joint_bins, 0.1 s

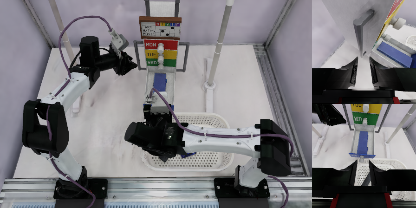R joints 78 91 71 -34 71 50, 225 2 222, 96 -2 -27, -1 -100 5, 36. L joints -11 98 73 3 44 19, 453 108 228, 52 -81 -27, -85 -53 -5, 36. Camera -175 0 944, 51 2 -86, 0 -100 -2

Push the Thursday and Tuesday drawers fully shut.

129 128 118 149 133 119 103 128 128 128 128 128 128 104
